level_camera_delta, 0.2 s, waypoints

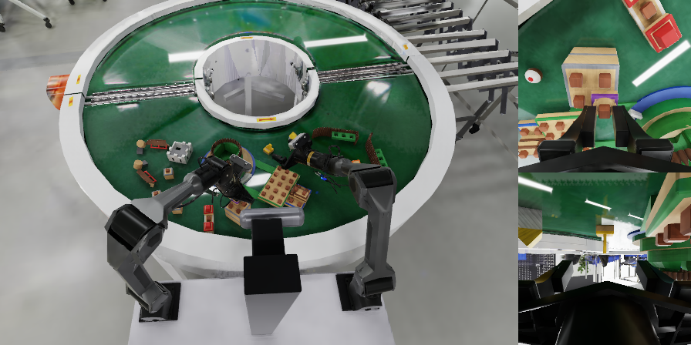R 106 849 693, -69 38 62, -67 1 -75, 85. L -65 824 475, 15 97 20, -82 1 57, 18. Camera 920, 1 82 57, 100 -1 0

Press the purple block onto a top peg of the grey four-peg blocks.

R500500500500500500501 L501498500500500500517
